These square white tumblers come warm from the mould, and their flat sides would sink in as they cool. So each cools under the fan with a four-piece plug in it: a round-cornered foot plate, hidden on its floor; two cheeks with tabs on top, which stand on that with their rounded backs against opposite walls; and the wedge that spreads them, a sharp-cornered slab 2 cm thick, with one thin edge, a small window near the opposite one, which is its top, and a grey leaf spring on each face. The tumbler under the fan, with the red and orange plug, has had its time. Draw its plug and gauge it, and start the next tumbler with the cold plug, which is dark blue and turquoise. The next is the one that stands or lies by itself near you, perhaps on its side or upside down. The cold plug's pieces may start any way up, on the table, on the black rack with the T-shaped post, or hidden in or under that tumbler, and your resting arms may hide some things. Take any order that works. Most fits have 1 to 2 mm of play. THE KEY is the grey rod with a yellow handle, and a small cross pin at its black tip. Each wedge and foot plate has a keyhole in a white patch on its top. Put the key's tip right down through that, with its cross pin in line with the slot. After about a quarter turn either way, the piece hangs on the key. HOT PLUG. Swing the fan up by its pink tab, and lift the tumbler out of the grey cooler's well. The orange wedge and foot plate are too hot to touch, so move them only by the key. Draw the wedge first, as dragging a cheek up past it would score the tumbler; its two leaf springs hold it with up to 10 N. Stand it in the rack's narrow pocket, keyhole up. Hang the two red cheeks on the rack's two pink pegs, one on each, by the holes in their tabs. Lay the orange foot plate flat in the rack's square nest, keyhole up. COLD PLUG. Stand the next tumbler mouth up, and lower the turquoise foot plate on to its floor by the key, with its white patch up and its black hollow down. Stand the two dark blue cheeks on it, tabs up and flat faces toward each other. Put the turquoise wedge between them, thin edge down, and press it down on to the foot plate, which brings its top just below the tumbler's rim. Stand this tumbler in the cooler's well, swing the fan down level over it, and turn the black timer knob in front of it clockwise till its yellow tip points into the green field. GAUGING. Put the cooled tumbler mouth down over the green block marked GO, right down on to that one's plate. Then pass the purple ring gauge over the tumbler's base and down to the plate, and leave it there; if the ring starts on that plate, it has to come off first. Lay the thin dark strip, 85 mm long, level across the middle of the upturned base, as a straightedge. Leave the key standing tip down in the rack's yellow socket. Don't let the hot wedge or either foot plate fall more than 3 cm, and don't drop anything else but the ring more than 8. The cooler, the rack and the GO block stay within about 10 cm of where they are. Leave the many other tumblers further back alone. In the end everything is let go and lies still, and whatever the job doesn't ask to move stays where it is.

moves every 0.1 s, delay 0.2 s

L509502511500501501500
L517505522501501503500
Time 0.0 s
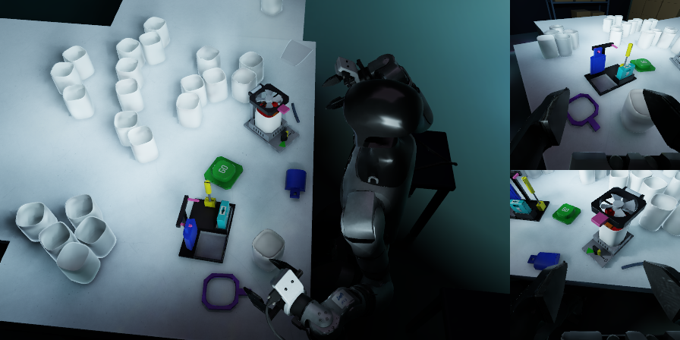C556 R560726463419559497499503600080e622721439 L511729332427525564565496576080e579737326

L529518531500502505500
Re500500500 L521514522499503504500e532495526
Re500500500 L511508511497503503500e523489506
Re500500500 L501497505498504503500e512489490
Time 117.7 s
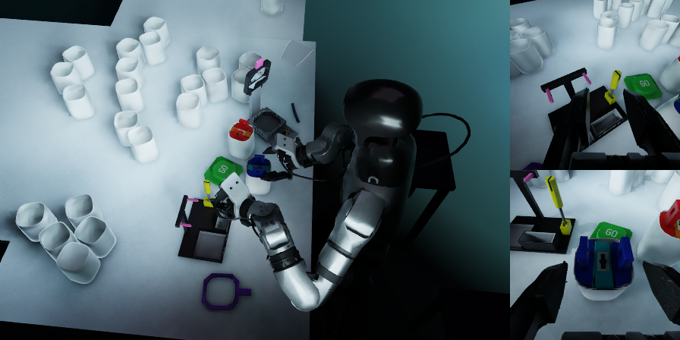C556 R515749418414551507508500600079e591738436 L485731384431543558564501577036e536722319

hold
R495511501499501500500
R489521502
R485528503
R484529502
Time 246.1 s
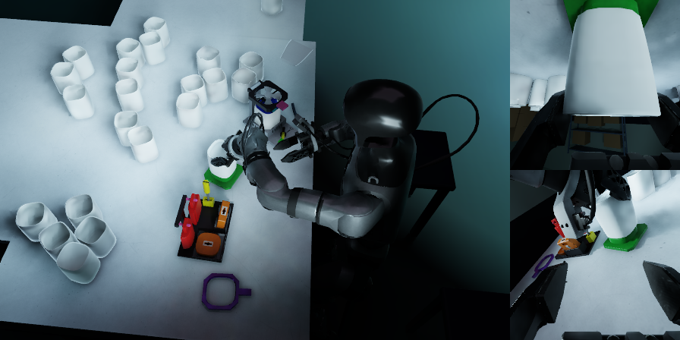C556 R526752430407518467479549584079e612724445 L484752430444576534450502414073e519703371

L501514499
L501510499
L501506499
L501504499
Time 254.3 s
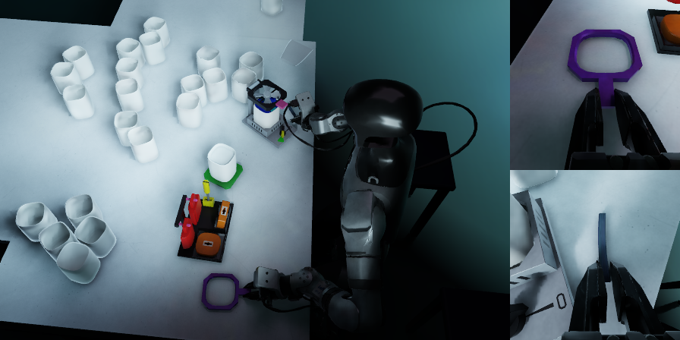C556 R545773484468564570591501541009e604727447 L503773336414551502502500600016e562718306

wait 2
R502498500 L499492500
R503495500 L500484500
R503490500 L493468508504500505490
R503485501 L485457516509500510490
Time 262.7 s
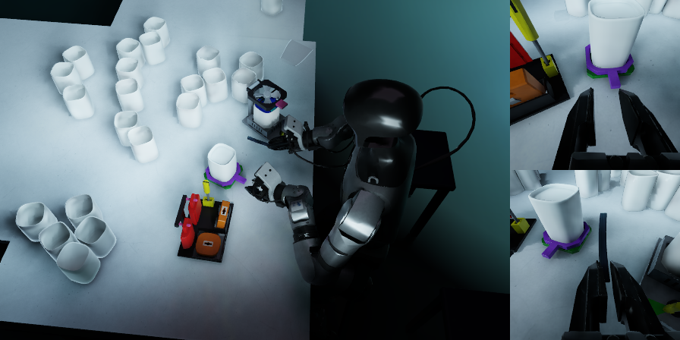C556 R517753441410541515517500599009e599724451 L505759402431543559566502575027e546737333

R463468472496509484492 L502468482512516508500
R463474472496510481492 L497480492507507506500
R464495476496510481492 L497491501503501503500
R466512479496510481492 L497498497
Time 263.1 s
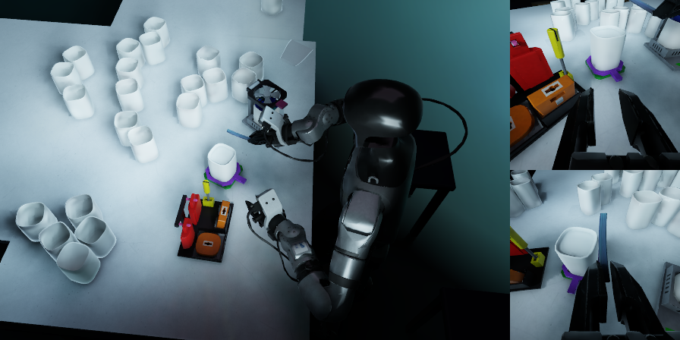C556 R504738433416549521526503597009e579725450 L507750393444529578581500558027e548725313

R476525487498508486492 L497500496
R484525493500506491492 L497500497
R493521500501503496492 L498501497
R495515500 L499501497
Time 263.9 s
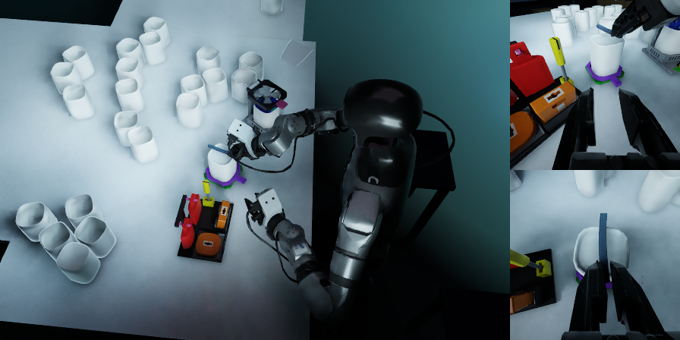C556 R492745427431566528538501592009e559724440 L506748393444527578581500558027e548725313

R498499498
R499499498
R499499499
R499499499
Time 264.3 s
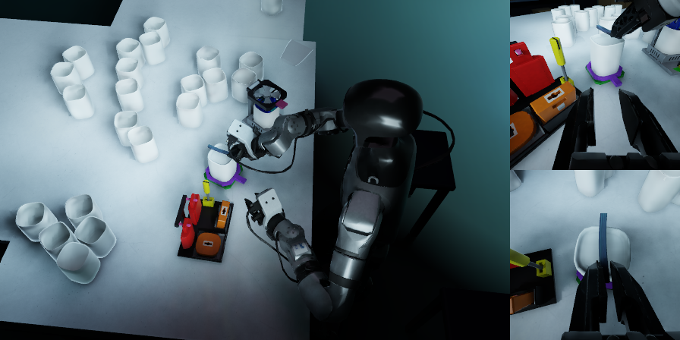C556 R492746426431566528538501592009e559724440 L506748393444527578581500558027e548725313

R499499500
hold
hold
hold
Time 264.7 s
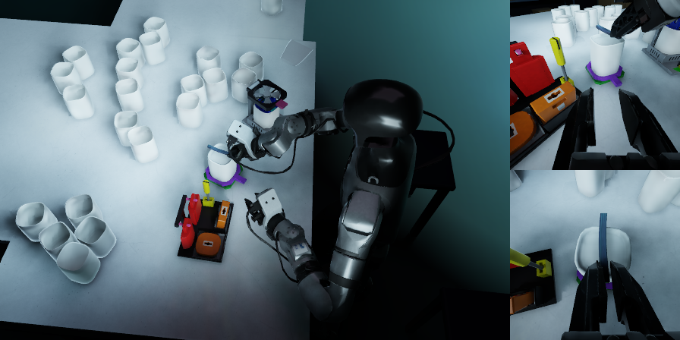C556 R491746426430566528538501593009e559724439 L506748393444527578581500558027e548725313

hold
R500503500
R501507500500501499492
R501509501
R501511500
R501507501
R501504500
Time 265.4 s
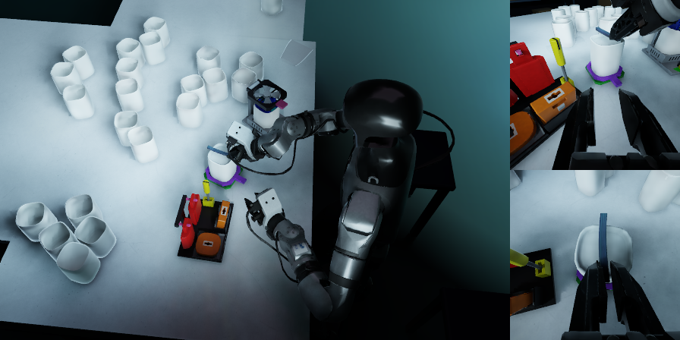C556 R491747426431566528538500592009e559724439 L506748393444526578581500558027e548725313

R501503500
R501502500
R501502500
R502502500
R501502500
hold
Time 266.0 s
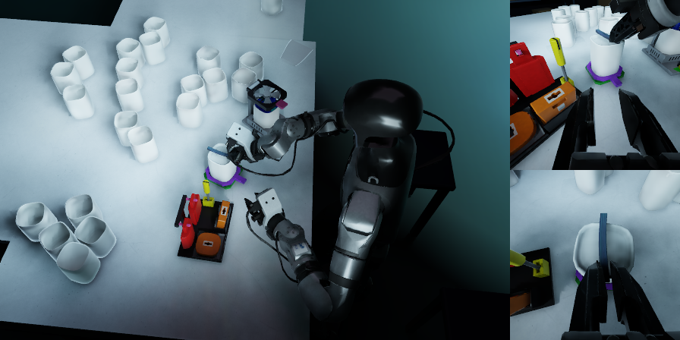C556 R491748426431566529538500592009e559725439 L506748393444527578581500558027e548725313

hold
hold
R500500500500500500514
R500500500500500500514
R500500500500500500511
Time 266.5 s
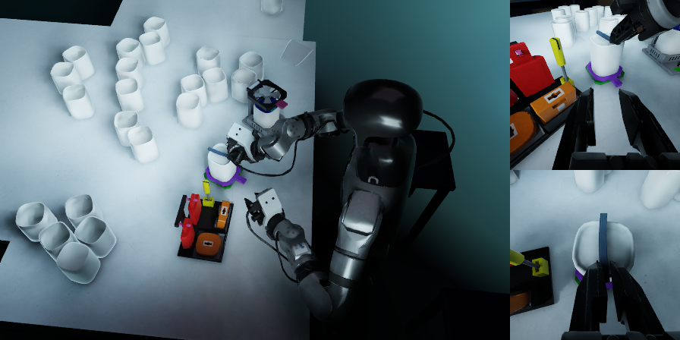C556 R491749426431567529539500592011e560725439 L506748393444527578581500558027e548725313

hold
hold
hold
hold
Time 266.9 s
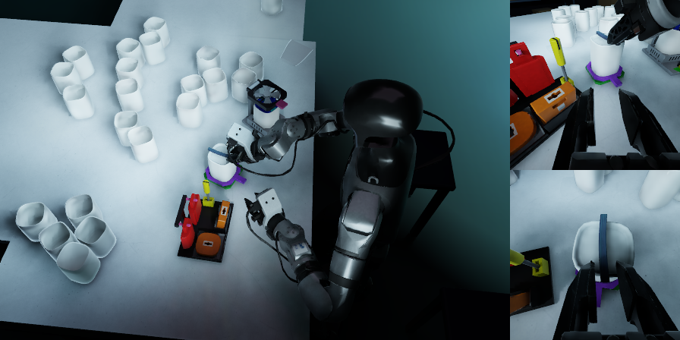C556 R491748426431566529539500592022e560725439 L506748393444527578581500558027e548725313

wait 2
R501494500
R503489499
R510485498500497504500
R517483498501494507500
R530484497503490513500
R538484494505486516500
R536483493505487518500
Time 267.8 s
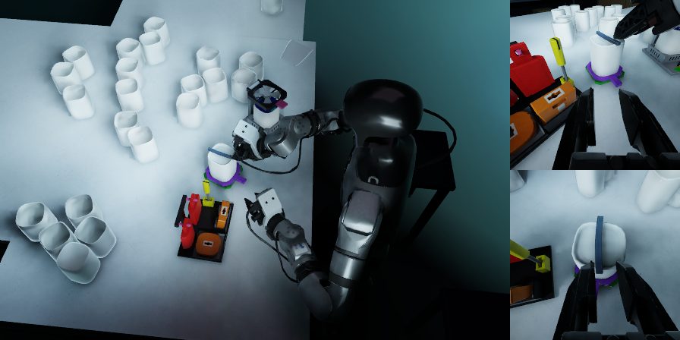C556 R496745426427563527535501594022e564726442 L506748393444527578581500558027e548725313

R529483491504487516500
R516487493502492510500
R506492496501496505500
R501497497
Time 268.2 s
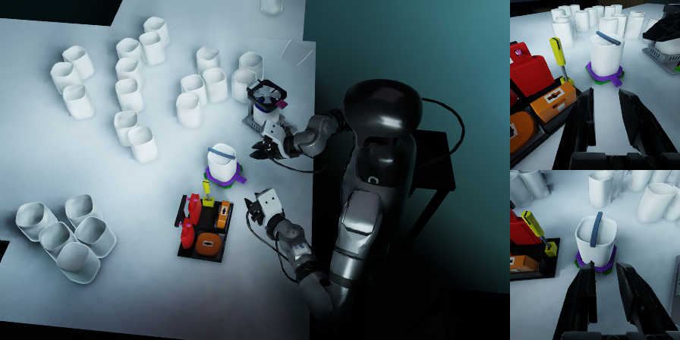C556 R508741425415549519522500598022e578728447 L506748393444527578581500558027e548725313

hold
hold
hold
hold
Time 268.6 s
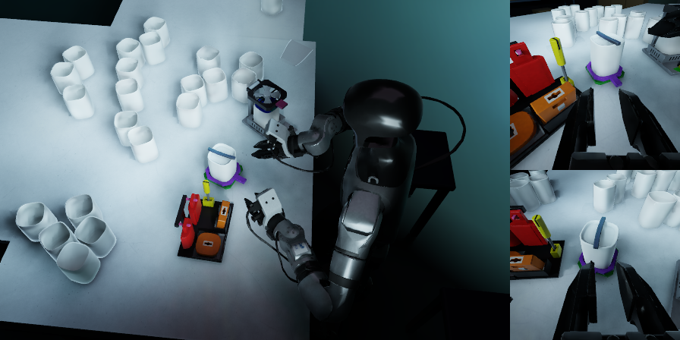C556 R509740424413546517520500598022e580728448 L506748393444527578581500558027e548725313

hold
hold
hold
hold
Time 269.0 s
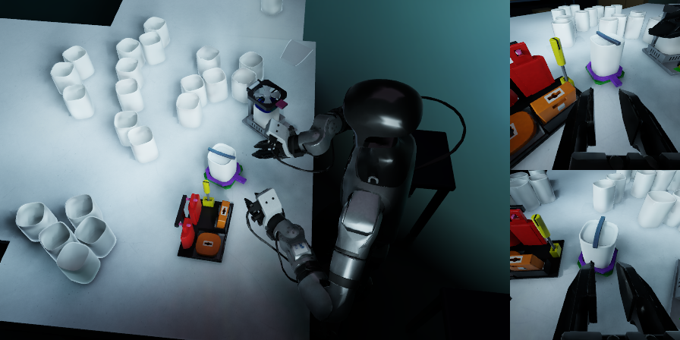C556 R509740424413546517520500598022e580728448 L506748393444527578581500558027e548725313

hold
hold
hold
hold
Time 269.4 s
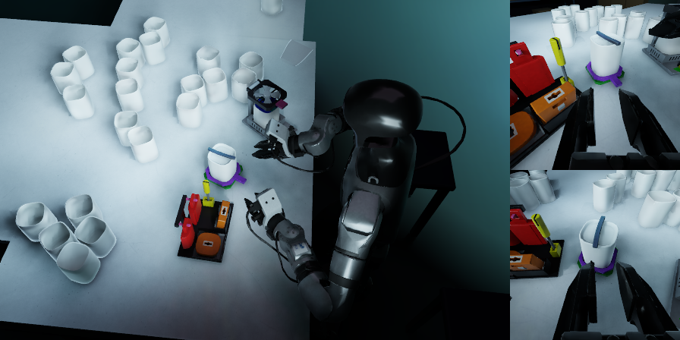C556 R509740424413546517520500598022e580728448 L506748393444527578581500558027e548725313

hold
hold
hold
hold
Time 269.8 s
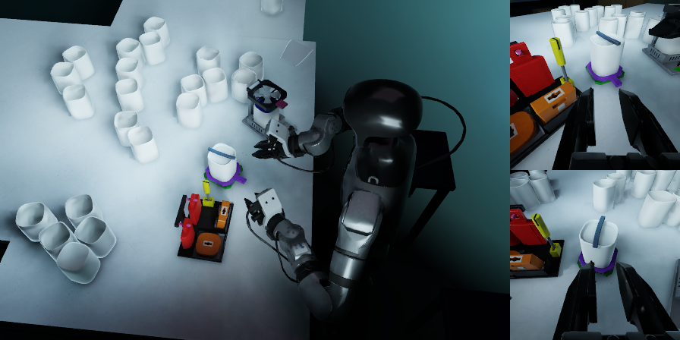C556 R509740424413546517520500598022e580728448 L506748393444527578581500558027e548725313

hold
hold
hold
hold
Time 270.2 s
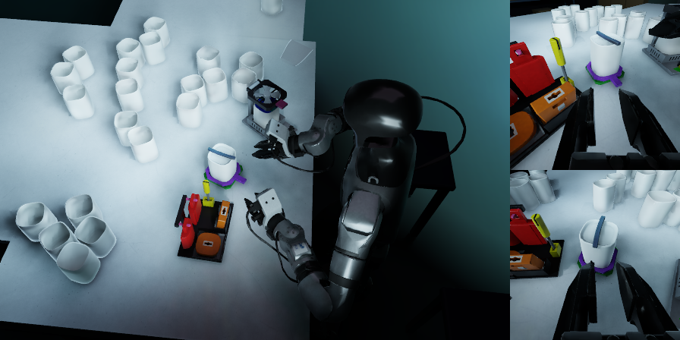C556 R509740424413546517520500598022e580728448 L506748393444527578581500558027e548725313

done
